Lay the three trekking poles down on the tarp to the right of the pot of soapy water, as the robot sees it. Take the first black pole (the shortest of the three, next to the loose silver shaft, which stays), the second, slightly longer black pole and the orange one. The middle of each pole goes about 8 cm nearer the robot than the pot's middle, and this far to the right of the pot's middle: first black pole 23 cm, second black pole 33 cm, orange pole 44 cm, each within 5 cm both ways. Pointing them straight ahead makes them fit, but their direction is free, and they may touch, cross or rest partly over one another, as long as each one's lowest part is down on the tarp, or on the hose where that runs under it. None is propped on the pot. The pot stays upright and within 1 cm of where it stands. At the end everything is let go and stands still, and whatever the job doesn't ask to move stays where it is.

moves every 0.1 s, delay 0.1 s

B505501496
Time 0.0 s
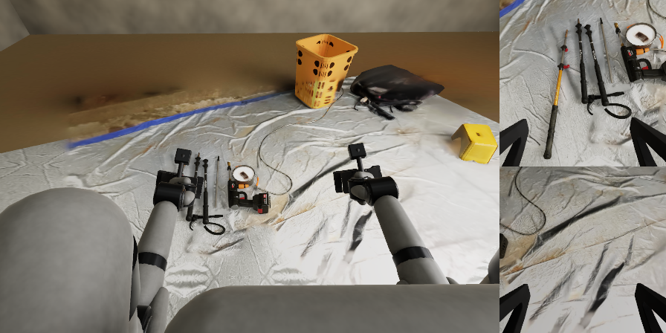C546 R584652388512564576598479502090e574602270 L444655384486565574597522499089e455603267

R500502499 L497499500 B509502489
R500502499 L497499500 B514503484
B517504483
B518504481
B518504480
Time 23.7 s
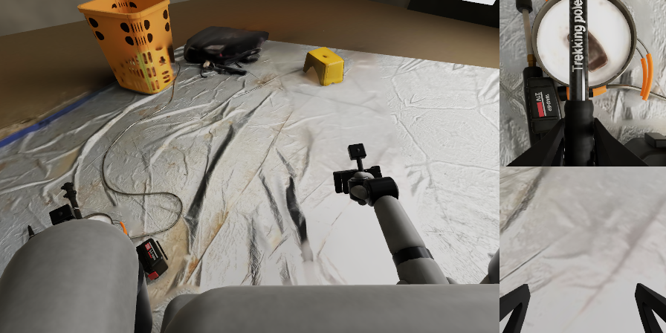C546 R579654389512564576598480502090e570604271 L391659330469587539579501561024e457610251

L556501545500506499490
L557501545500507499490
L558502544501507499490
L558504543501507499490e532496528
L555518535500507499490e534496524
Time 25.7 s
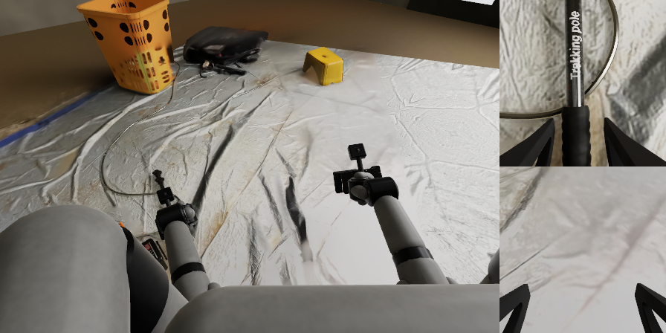C546 R579654389512564576598480502090e570604271 L434682360476586545589500546043e477608269

L502501500
hold
hold
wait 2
L496488502499500499500
L492475504497500499500
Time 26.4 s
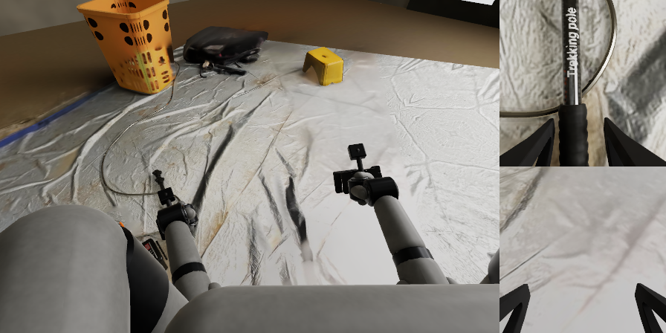C546 R579654389512564576598480502090e570604271 L435682359477587544589500546043e477608269

L480455505497499499500
L471442506496499498500
L454447495498498499500
L443459483499496500500
L437481466499495502500
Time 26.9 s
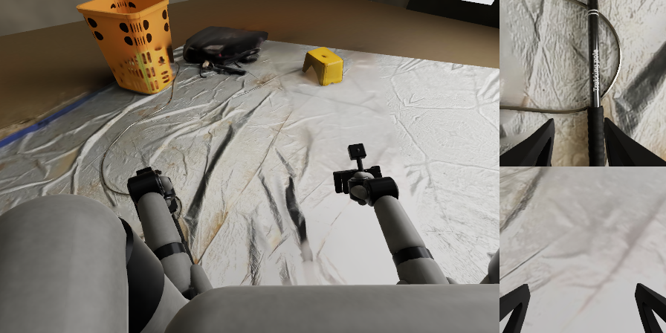C546 R579654389512564576598480502090e570604271 L423660359481590538588499547043e470606272

L439493461501495502500
L440501456501495502500
L441504452500495502500
L444504453501496502500
L443503454501496502500
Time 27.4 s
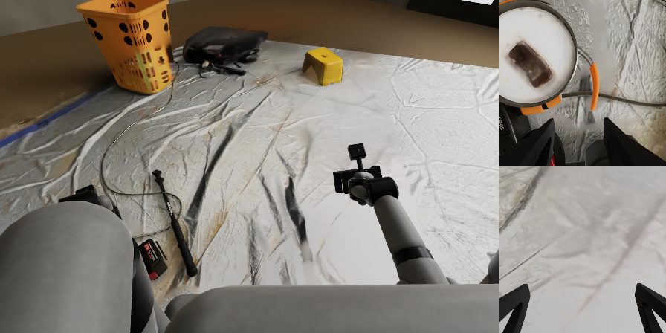C546 R579654389512564576598480502090e570604271 L394657338477590537584499555043e457608261

L446505452501496502500
L447506451501495502500
L449509447500495501500
L449509448500495501500
L449508448501496502500
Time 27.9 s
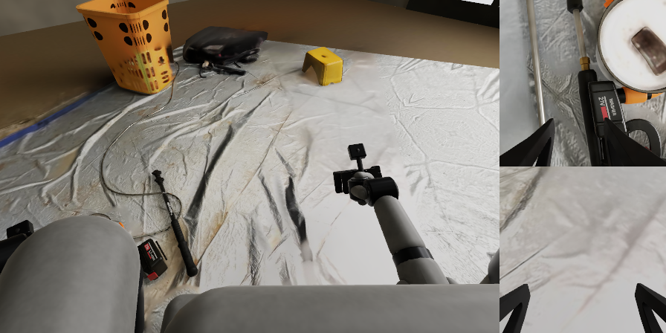C546 R579654389512564576598480502090e570604271 L368660313472588537578499562043e447607248

L451508448501496502500
L453509447501495501500
L454509448501495501500
L462506459501497502500
L471504468500498502500
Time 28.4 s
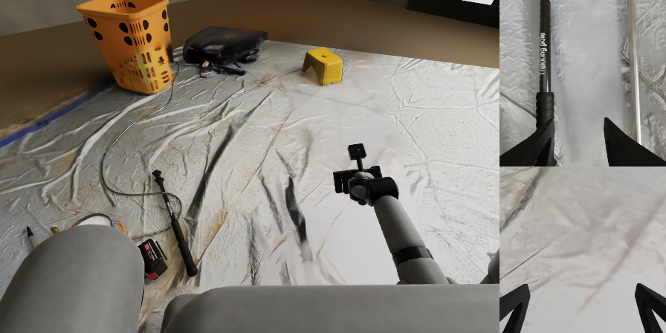C546 R579654390512564576598480502090e570604271 L345665287467587536573499568043e438603241

L484501485
L492498495
L497498501
L497498501
L497498501
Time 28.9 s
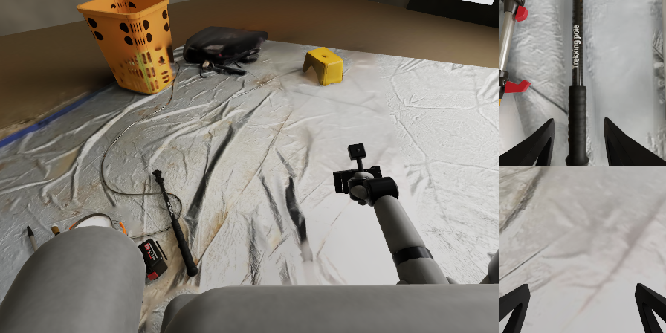C546 R579654389512564576598480502090e570604271 L340666281466587535572500569043e435601240

L498498500
hold
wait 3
L499510499
L498520498
L499529497
